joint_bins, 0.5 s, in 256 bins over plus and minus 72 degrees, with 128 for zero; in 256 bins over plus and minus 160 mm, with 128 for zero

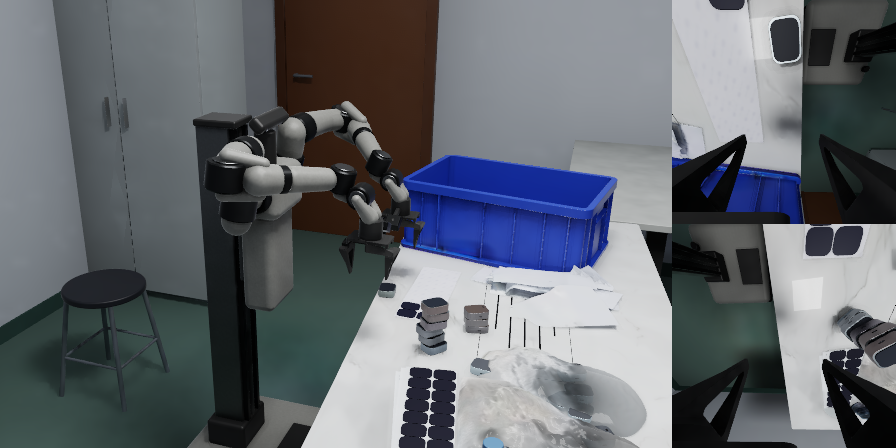R joints -83 74 -71 -134 7 52 -79, 383 -193 180, -3 -2 -100, 100 -3 -3, 89. L joints -76 73 -76 -138 7 54 -65, 369 176 117, 0 -1 -100, -100 0 0, 89. Torso joints 480. Base. Camera 814 -1688 871, -31 89 -34, 95 33 0

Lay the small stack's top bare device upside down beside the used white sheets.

128 128 128 128 128 128 128 252 128 128 128 128 128 128 128 253 128 149 127 128
